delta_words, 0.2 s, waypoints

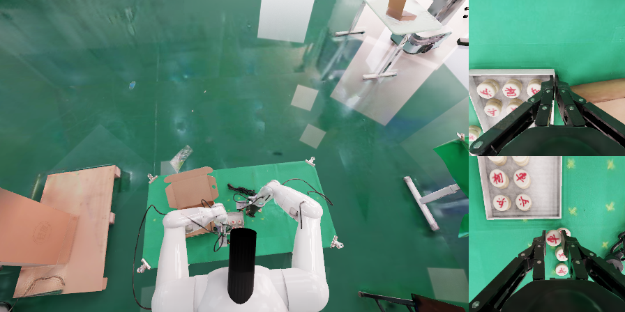R 60 1390 350, -24 97 -2, -7 0 100, 24. L -92 1423 238, 0 100 -3, -100 -1 -7, 2. Camera 1442, -2 88 48, 100 2 0

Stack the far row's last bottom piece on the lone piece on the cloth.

R right 29 away 9 tipaway 0 close 4 L tipaway 0 close 2
